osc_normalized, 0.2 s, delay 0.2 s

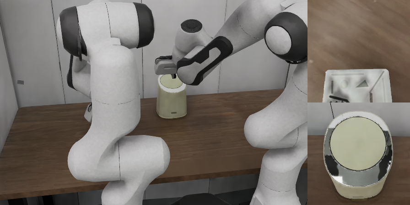R 467 -81 232, 52 -7 -85, -12 -99 0, 24. L 465 220 92, 31 20 -93, 53 -85 0, 71. Camera -704 366 782, 84 -25 -47, -28 -96 0

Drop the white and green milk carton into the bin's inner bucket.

[-0.004, -0.002, 0.000, 0.003, -0.004, -0.001, 0.73, 0.000, 0.000, 0.000, -0.001, -0.003, 0.005, -0.47]
